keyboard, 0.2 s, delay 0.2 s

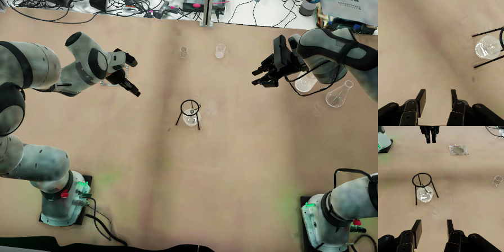R 275 919 642, -70 71 8, 10 0 99, 41. L -214 1048 654, 43 90 -3, 68 -35 -65, 41. Camera 1211, 2 90 43, 100 -2 0

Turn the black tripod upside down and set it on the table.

R> x1 L> d17 r4 s11 i2 e2 j1 x1
